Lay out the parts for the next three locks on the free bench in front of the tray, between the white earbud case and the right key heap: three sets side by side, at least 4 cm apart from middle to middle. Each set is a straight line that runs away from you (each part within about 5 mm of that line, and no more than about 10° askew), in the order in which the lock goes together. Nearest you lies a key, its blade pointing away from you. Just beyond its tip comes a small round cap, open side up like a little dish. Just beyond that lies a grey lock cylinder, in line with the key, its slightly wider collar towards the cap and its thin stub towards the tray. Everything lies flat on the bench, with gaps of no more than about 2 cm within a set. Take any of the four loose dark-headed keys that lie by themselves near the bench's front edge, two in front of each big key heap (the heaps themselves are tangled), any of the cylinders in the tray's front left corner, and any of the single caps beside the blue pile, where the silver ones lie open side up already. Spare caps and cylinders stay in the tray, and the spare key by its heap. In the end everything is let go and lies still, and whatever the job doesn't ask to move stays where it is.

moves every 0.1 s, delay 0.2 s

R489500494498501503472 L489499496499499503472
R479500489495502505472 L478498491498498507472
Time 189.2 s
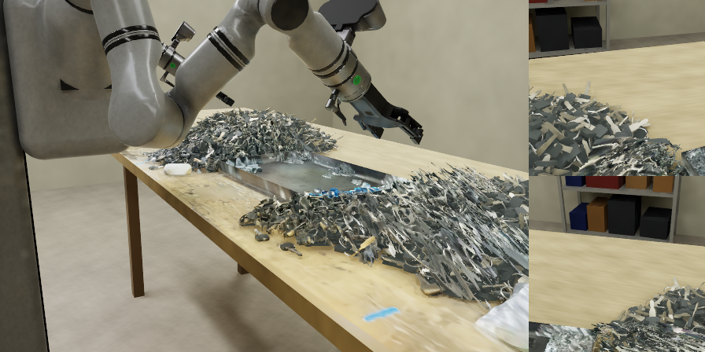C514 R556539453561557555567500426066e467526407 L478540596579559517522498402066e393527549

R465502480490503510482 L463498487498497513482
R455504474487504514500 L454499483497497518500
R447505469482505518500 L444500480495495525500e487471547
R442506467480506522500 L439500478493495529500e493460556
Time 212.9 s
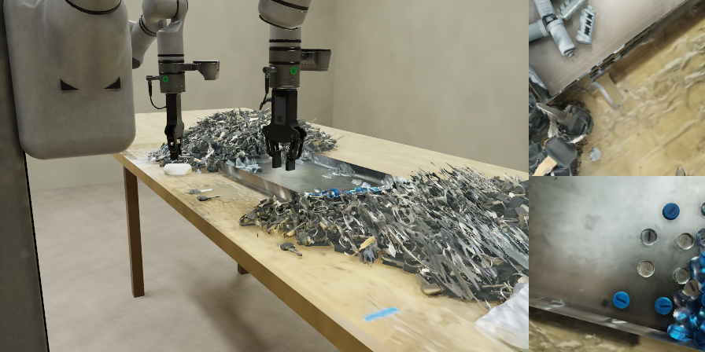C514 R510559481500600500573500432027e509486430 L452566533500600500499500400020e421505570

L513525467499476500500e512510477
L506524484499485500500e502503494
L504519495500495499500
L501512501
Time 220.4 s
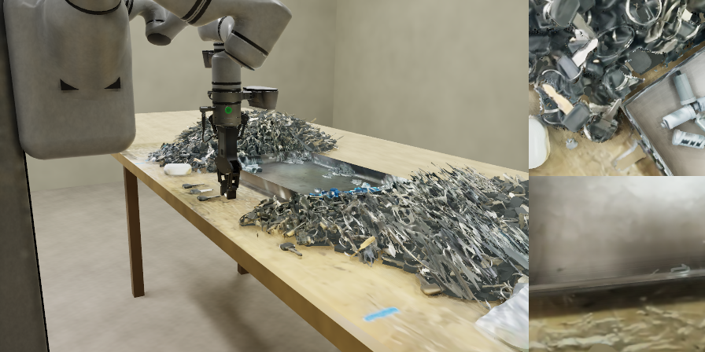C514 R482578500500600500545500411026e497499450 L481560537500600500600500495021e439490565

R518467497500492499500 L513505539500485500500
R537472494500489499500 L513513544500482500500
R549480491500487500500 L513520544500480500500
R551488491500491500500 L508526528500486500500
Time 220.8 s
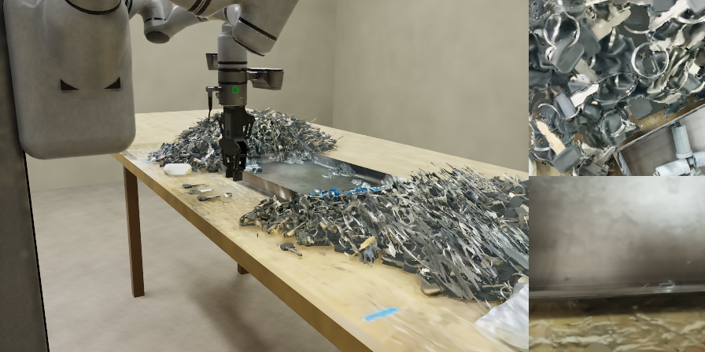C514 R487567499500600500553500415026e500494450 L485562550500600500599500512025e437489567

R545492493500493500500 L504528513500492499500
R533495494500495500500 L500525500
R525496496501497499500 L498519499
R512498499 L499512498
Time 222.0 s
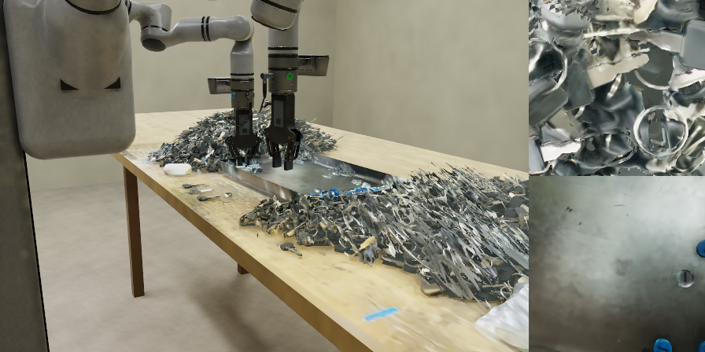C514 R510562495501600500567500426026e506486444 L488577560500600500595500530011e436494566

hold
L500494499
L500487499
L501475500
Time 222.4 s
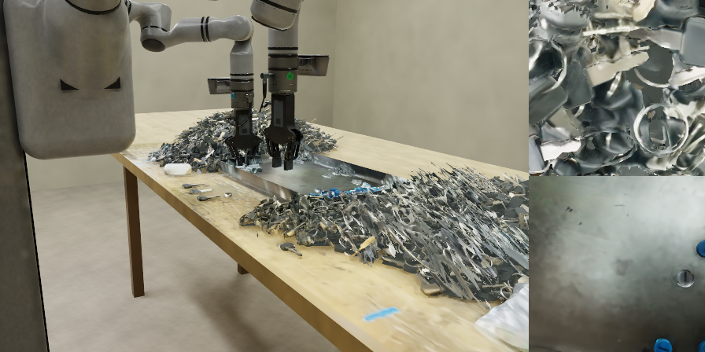C514 R510562495500600500567500426026e506486443 L488577560500600500596500529011e436493566

L501468502
L502479502
L501492502e501500499
Le500504498
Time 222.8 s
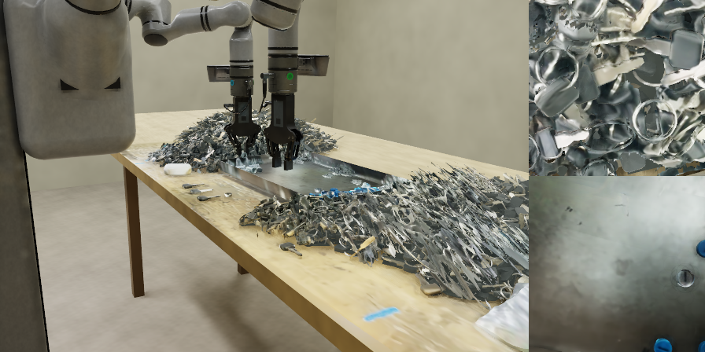C514 R510562495500600500567500426026e506486443 L488569560500600500596500529011e436491568

hold
hold
hold
hold
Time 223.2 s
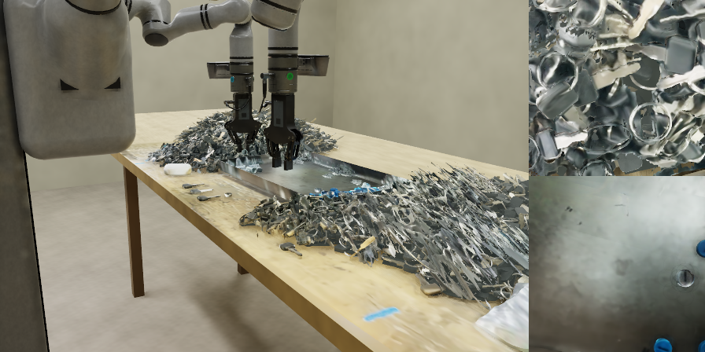C514 R510562495500600500567500426026e506486443 L488567560500600500596500529011e436491568

L497497490500509500490
L495493481500517500490
L491495470500530500490
L488498463500540500490
L488500461500543501490
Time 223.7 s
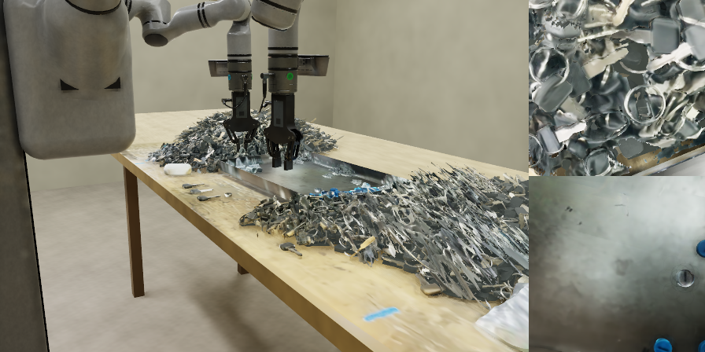C514 R510562495500600500567500426026e506486443 L487566555500600500599500511011e436491567

L489500464500543500490
L490503463500544500490
L489506463500544500490e505509488
L491516467500540500490e503514487
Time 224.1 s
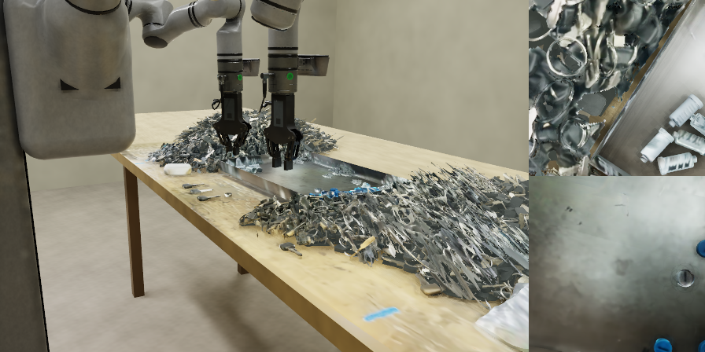C514 R510562495500600500567500426026e506486443 L482566540500600500586500450011e437492566

L492525473500535500490
L496524485500520500490
L500519494499507500490
L501513500
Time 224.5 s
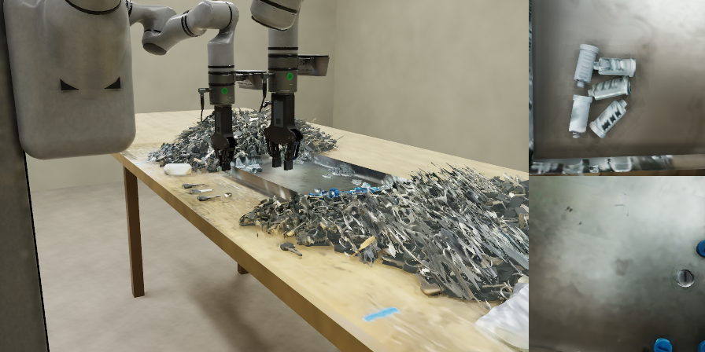C514 R510562495500600500567500426026e506486443 L478573528500600500548500412011e438496562

L500508500
L500504500
L500504500
L500502500500500500514
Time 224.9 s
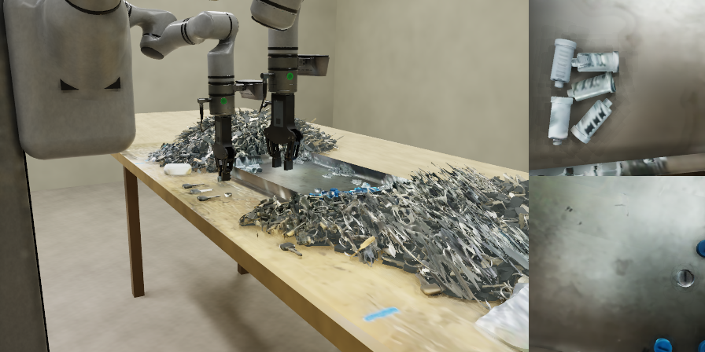C514 R510562495500600500567500426026e506486443 L478577527500600500545500411011e437498561

L500501500500500500511
L501500500500500500508
hold
hold
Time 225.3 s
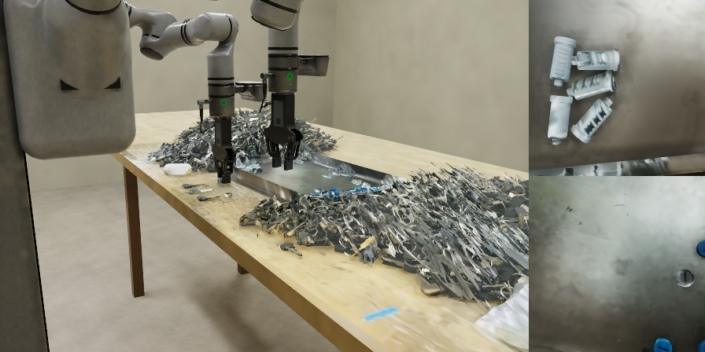C514 R510562495500600500567500426026e506486444 L478578527500600500545500411021e437499561

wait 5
R511502506 L500489501
R521504512 L500478501
R534509521502501498500 L496467516
R540513526503500497500 L492463531501501500500
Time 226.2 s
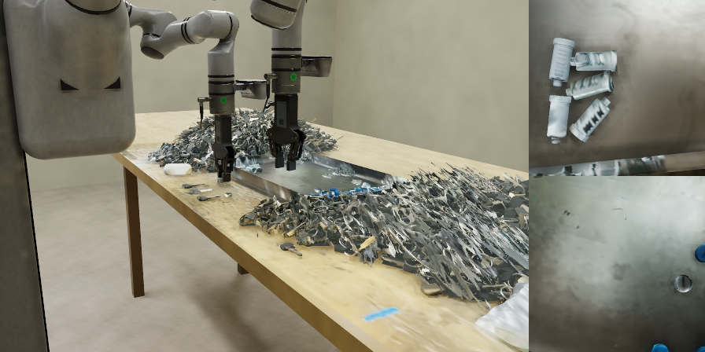C514 R513562496500600500567500426026e506485445 L478575527500600499545499411021e437497562

R535522521503500497500 L489471546
R525528517502501497500 L487481550501500500500
R512526509 L487489543
R503520506 L490492533
